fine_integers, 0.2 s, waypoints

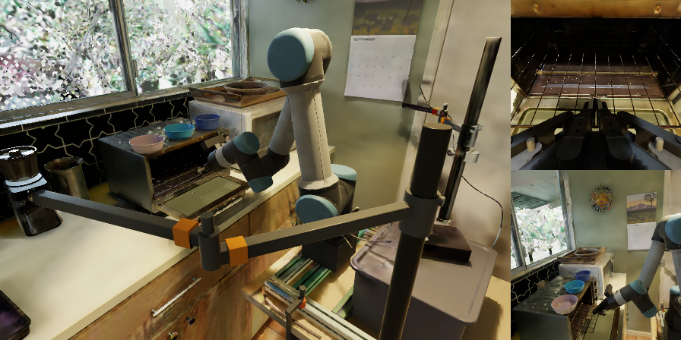R 452 219 151, 81 12 -58, 14 -99 0, 3. Camera -422 823 642, 63 -65 -42, -72 -69 0
45196,21898,15102,-27265,-1915,-14083,324

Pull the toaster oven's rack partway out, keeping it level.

45203,21949,15198,-27346,-1860,-13997,1737
